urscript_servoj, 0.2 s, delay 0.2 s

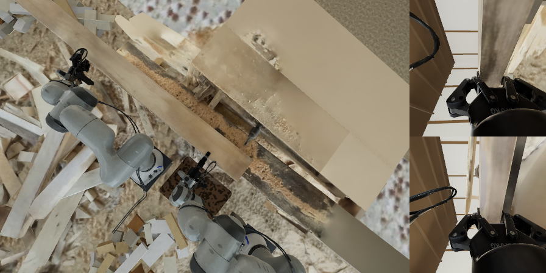R joints 88 54 4 -110 -93 87 75, 245 142 27, 100 5 0, 0 0 -100, 53. L joints 88 74 2 -66 -107 103 53, 250 1160 26, 94 33 -2, -2 0 -100, 53. Camera 196 127 1094, 11 9 -99, 63 -78 0
servoj([1.5420, 0.9444, 0.0730, -1.9224, -1.6195, 1.5178, 1.3121]) # right
rq_move(100) # right
servoj([1.5288, 1.2940, 0.0268, -1.1563, -1.8611, 1.7944, 0.9271]) # left
rq_move(100) # left

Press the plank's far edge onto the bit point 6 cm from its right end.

servoj([1.5425, 0.9514, 0.0700, -1.8930, -1.6384, 1.5294, 1.2856]) # right
rq_move(218) # right
servoj([1.5304, 1.3035, 0.0233, -1.1125, -1.8679, 1.8018, 0.8937]) # left
rq_move(219) # left
